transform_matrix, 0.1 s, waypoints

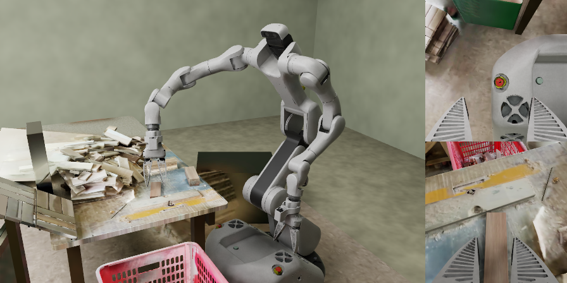R 615 -104 42, 20 37 -91, 87 -49 -1, 66. L 120 252 -289, 14 0 -99, 0 -100 0, 119. Base. Camera 1386 1402 854, -55 -76 -34, -81 59 0
right matrix: 0.452 0.869 0.201 0.615 0.788 -0.495 0.367 -0.104 0.419 -0.007 -0.908 0.042; gripper: 0.066
left matrix: 0.990 0.000 0.138 0.120 0.000 -1.000 -0.004 0.252 0.138 0.004 -0.990 -0.289; gripper: 0.119
base: 0.000 0.000 0.000

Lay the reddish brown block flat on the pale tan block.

right matrix: 0.441 0.873 0.209 0.615 0.792 -0.489 0.366 -0.101 0.422 0.004 -0.907 0.028; gripper: 0.068
left matrix: 0.989 -0.005 0.145 0.121 -0.005 -1.000 0.003 0.252 0.145 -0.004 -0.989 -0.289
base: 0.000 0.000 -0.001
